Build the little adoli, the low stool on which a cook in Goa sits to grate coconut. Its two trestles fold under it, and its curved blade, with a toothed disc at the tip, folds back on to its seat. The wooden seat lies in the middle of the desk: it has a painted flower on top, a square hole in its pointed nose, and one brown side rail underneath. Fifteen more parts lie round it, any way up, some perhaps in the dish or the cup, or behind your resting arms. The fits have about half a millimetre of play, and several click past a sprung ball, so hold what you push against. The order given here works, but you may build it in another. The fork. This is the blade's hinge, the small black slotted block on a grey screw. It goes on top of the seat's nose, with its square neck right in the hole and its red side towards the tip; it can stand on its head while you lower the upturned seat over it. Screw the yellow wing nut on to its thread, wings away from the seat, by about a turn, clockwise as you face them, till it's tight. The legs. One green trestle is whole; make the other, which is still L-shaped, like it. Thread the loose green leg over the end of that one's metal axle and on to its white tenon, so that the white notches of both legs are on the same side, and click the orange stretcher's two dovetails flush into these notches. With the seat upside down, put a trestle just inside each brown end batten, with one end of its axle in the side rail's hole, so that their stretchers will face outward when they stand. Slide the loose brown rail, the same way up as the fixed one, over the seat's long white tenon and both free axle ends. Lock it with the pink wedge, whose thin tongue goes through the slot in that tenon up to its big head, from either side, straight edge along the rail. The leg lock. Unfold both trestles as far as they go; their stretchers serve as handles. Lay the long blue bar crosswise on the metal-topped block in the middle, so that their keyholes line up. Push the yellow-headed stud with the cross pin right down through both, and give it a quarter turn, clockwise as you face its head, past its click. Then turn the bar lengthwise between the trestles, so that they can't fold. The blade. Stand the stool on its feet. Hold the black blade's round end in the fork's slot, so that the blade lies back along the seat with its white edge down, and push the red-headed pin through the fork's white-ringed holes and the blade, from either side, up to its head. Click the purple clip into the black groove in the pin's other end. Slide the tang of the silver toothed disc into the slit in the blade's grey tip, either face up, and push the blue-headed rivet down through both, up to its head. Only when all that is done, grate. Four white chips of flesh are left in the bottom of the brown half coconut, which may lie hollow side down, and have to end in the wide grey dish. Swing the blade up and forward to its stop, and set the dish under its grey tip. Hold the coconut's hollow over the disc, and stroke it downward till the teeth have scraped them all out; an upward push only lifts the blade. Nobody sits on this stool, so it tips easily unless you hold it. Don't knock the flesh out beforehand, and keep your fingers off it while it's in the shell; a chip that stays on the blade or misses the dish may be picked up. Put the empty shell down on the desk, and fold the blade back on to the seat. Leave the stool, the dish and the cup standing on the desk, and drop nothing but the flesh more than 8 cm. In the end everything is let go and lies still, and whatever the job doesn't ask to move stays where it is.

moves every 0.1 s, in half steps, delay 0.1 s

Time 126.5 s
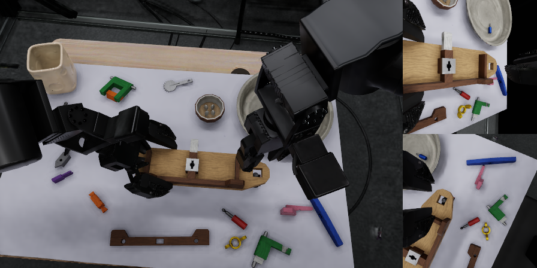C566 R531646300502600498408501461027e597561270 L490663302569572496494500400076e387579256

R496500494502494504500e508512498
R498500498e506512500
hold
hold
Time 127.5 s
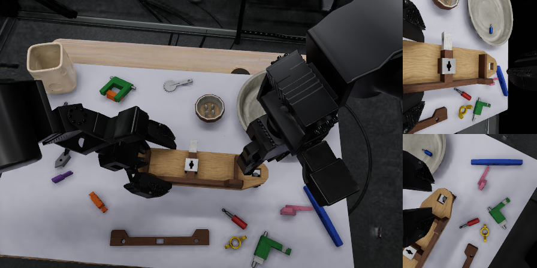C566 R531646300499600500410499456027e599563269 L490664302569572496494500400076e387579257

L502506500
L502508500
L500508500
L500508498
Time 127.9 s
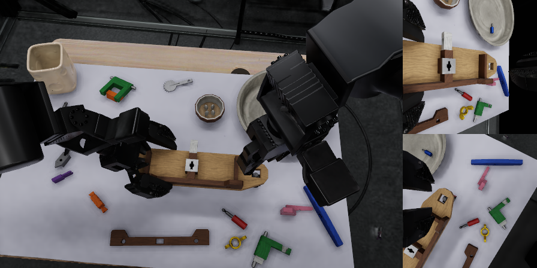C566 R531646300499600500410500456027e599563269 L490665303569572496494500400076e387579257

L502506500498500498490
L502508500
L500508500
L500506498
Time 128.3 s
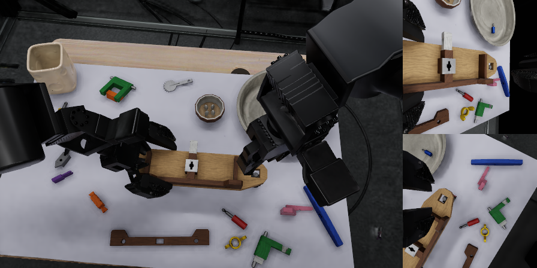C566 R531646300499600500410500456027e599563269 L490667303570572495494499400076e387580257

hold
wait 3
L504500500
L506500500
hold
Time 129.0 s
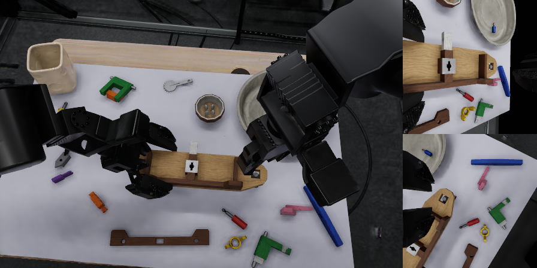C566 R531646300499600500410500456027e599563269 L490668303570572495493499400076e387580258

hold
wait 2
L498500500502502498490
hold
L496502502
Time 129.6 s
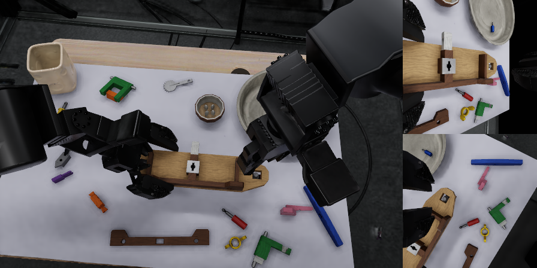C566 R531646300499600500410500456027e599563269 L490667303570571495493500400076e388581258

L496502500
hold
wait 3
L500506498
L500510500
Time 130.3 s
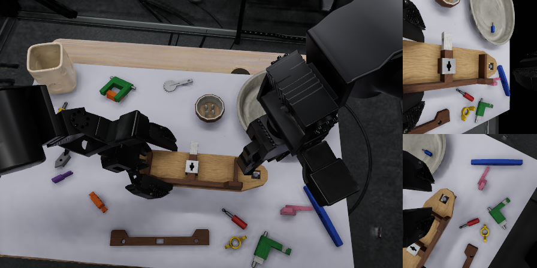C566 R531646300499600500410500456027e599563269 L490668303570571495493500400076e387581258

L498512500
L500508500
L500508500
L500508502
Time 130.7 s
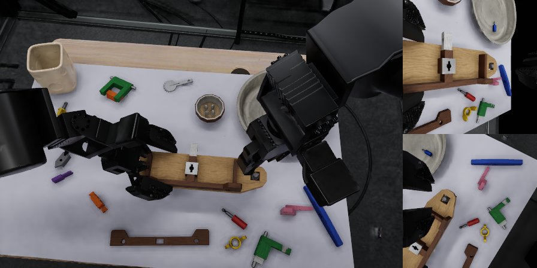C566 R531646300499600500410500456027e599563269 L490669302570571495493500400076e388581258

L500510500498500502490
L502510500
L500508500
L500508500
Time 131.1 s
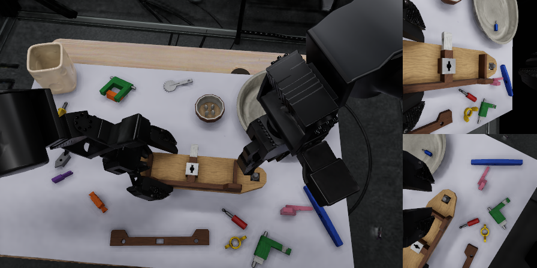C566 R531646300499600500410500456027e599563269 L490671302570571494492499400076e388582259

L500508502
L500506500
L500508500
L500508500
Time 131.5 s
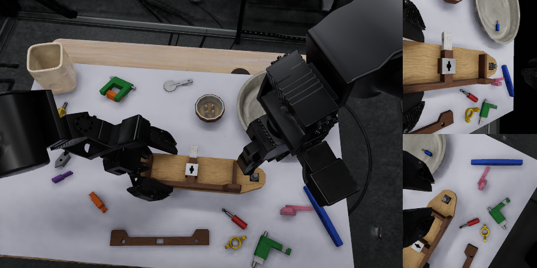C566 R531646300499600500410500456027e599563269 L490672302570571494493499400076e388582259

L500508500
L502508502
L502508502
L500508500
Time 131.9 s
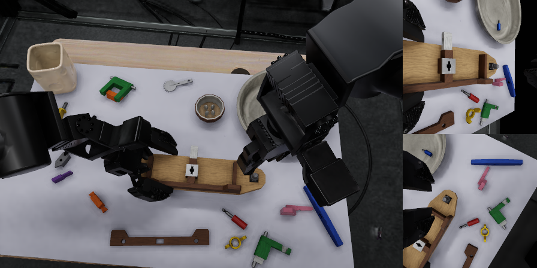C566 R531646300499600500410500456027e599563269 L490674302570571494493499400076e389583259

hold
hold
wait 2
R495510488500484500500
R491518476500468498500
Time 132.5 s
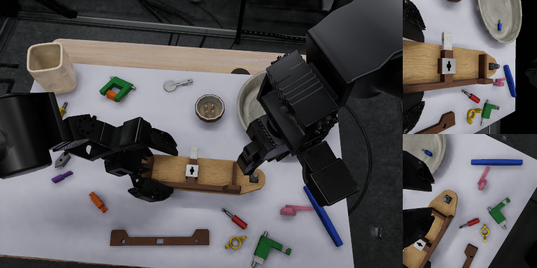C566 R531647300500600500411500454027e599563270 L490674302570571494493499400076e389583259

R488520465498460500500
R488520467498460500500
R486518469498462500500
R486518467500462502500
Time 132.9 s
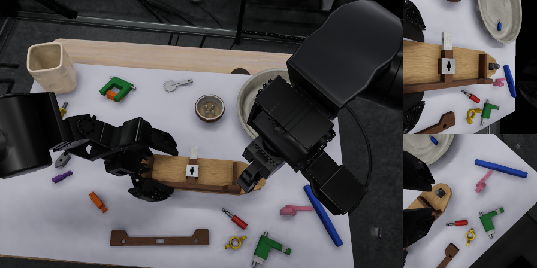C566 R529651294501600500427501432027e596566272 L490674303570571494493499400076e389583260

R488516467500460502523
R486516465498460500523
R484516467498460500518
R486518467498460502508
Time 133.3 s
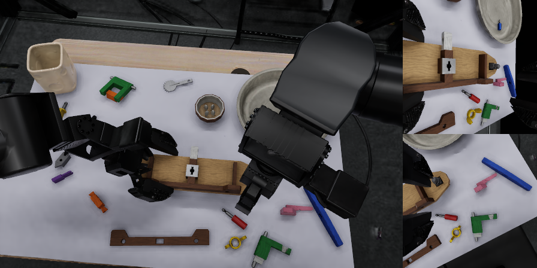C566 R527654288501600500449501414045e593571274 L490674303570571494493499400076e389583260

R486518467498462502500
R486518465498462502500
R486520465498460500500
R486520465498460500500e482498507
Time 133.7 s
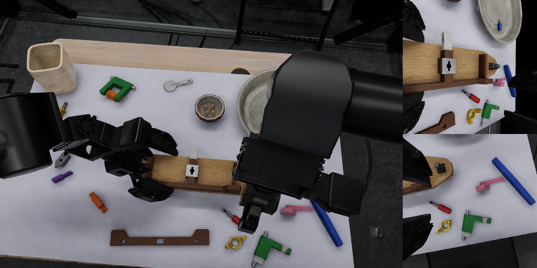C566 R526658282501600500475500403050e590578276 L490674303570571494493499400076e389583260

R486518465500460502500
R488516467502460500500
R490522465500460500500
R490526465498460500500
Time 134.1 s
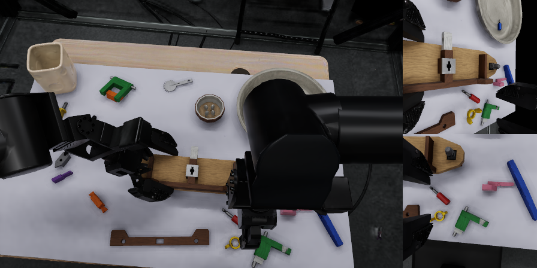C566 R523663276500600501503501400050e587578277 L490674303570571494493499400076e389583260

R492526464498462500500e492500504
R494524464498466500500e492490504
R497520472500474498500
R499518480500480498500
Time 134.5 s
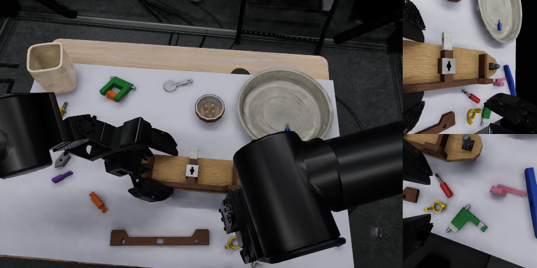C566 R521668271500600500528500404050e586577277 L490674303570571494493499400076e389583260

R497516486498484500500e490462501
R499512486498486498500e488452501
R504510494502488498500
R500512492500488498500
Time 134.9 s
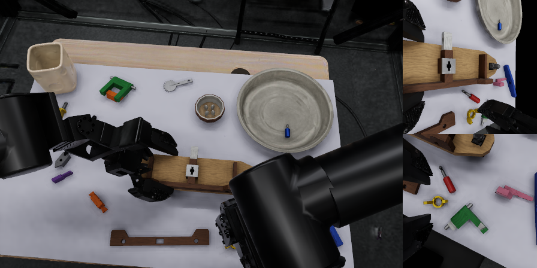C566 R520671268500600500539500408050e583571278 L490674303570571494493499400076e389583260

R501512488498488498500e486470501
R500508492500490500500e486466499
R506502498
hold
